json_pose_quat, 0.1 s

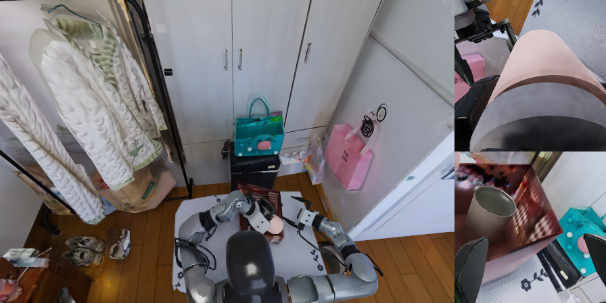R 308 -197 184, 65 71 -26, 72 -48 51, 81. L 238 -90 247, -9 -64 -76, -43 71 -56, 62. Camera -104 70 1063, 63 -3 -77, -6 -100 -1
{"right": {"position": [0.308, -0.197, 0.184], "rotation": [0.084, -0.612, -0.505, -0.602], "gripper": 0.081}, "left": {"position": [0.238, -0.090, 0.247], "rotation": [0.116, 0.190, -0.918, 0.327], "gripper": 0.062}}

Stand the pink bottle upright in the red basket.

{"right": {"position": [0.341, -0.224, 0.192], "rotation": [0.037, -0.638, -0.480, -0.601]}, "left": {"position": [0.237, -0.114, 0.250], "rotation": [0.086, 0.199, -0.936, 0.278], "gripper": 0.055}}
